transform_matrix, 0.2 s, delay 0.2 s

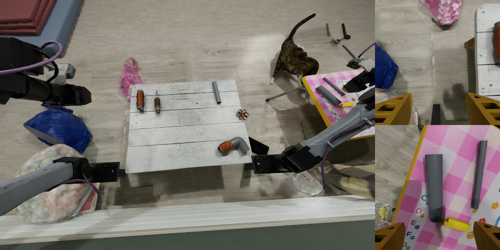R 328 -773 116, 17 -3 -98, 50 -86 12, 65. L 255 385 182, 40 1 -92, 1 -100 -1, 50. Camera -24 14 615, 34 -4 -94, -5 -100 2
right matrix: 0.847 0.504 0.171 0.328 0.516 -0.856 -0.034 -0.773 0.129 0.117 -0.985 0.116; gripper: 0.065
left matrix: 0.916 0.008 0.402 0.255 0.005 -1.000 0.009 0.385 0.402 -0.006 -0.916 0.182; gripper: 0.050

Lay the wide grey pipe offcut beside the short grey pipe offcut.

right matrix: 0.845 0.506 0.169 0.327 0.516 -0.856 -0.018 -0.772 0.136 0.102 -0.985 0.094; gripper: 0.066
left matrix: 0.916 0.007 0.402 0.255 0.004 -1.000 0.009 0.385 0.402 -0.006 -0.916 0.182; gripper: 0.051
